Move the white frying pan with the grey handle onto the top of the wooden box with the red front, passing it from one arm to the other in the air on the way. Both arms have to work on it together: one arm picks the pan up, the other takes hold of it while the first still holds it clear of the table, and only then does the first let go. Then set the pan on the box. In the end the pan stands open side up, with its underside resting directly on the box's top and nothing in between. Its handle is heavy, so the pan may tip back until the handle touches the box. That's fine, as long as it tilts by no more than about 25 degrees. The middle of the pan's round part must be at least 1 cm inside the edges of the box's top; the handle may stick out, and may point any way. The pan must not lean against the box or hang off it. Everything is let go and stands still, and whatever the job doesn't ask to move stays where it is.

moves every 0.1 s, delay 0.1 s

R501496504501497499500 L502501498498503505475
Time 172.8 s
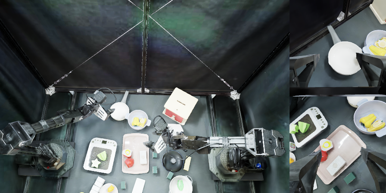C564 R508774317431566529559529575070 L455788367555564554427505568070

R501492509502494498500 L504502496496506509475
R503484518503492498500 L511500494495509514486
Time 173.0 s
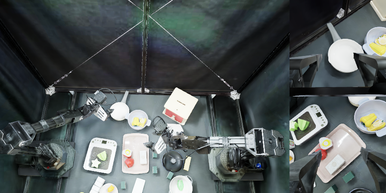C564 R509775317431568527557526578070 L454789366553568551428503570054

R505475526502492499500 L515498493495510515500
R507468528502492501500 L516499493495511517500
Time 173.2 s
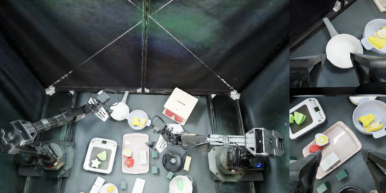C564 R510775319433570524551520583070 L456790364549574545432500574046

R508467527501492502500 L516501493495511517500
R510469527501491502500 L515502494495511518500
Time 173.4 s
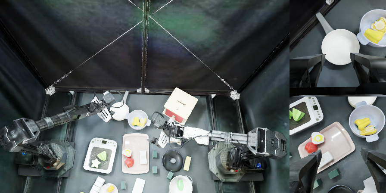C564 R512772324433572521545517588070 L458792361543581539438496578046

R512471527501491502500 L515502494495512518500
R513472528502491502500 L514502494494512517500
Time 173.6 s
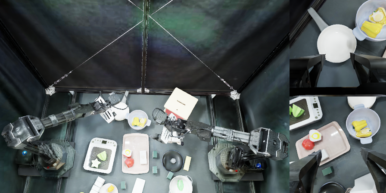C564 R515770328433573516538514591070 L460794360536588532444492583046

R514473528503491501500 L514503494494512517500
R514475528503491500500 L514503495494511517500
